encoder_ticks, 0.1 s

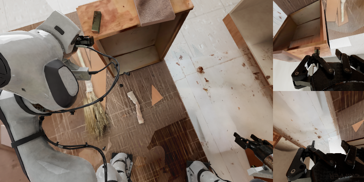R joints -6 -64 -5 -163 -1 127 -11, 345 -369 398, 48 -1 -88, 1 100 -1, 87. L joints -44 3 62 -78 -13 119 12, 672 471 664, 64 5 -76, -9 100 0, 62. Camera 404 225 1095, 18 2 -98, 10 -100 0
1976,1321,1988,196,2032,3498,1925,87,1545,2079,2757,1158,1905,3401,2187,62

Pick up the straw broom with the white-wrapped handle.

1976,1321,1988,196,2032,3498,1925,87,1508,1970,2726,1092,2059,3404,2110,66
